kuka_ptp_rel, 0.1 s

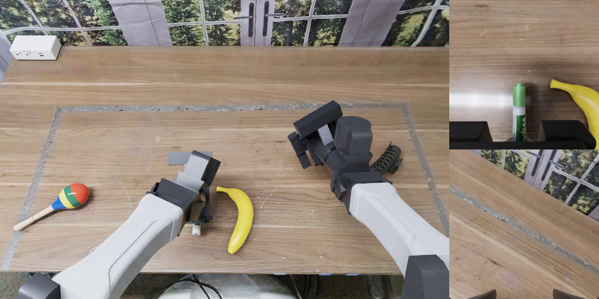R joints 0 116 76 11 -10 -27, 557 -235 93, 86 18 -48, 36 -88 32, 73. L joints -28 118 86 -35 -11 -25, 397 58 34, 42 -1 -91, -1 -100 1, 14. Camera 151 -4 765, 50 -1 -87, -4 -100 -1

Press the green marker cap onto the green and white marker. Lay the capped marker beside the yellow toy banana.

R: PTP_REL {A1 -1.88, A2 1.34, A3 4.37, A4 -5.67, A5 3.75, A6 6.25}
R: GRIP(73.8)
L: PTP_REL {A1 -0.02, A2 0.17, A3 0.37, A4 -0.41, A5 -0.06, A6 -0.06}
L: GRIP(0.0)
